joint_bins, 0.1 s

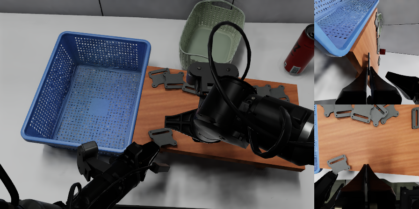R joints 55 92 -70 -17 64 63, 230 -64 183, 31 0 -95, -1 -100 0, 0. L joints -70 94 -14 -41 -59 -80, 202 30 139, 74 -58 -33, 26 -20 94, 3. Camera -2 11 691, 48 2 -88, 5 -100 0

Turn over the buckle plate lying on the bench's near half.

128 128 128 128 128 128 0 129 118 124 123 139 147 0
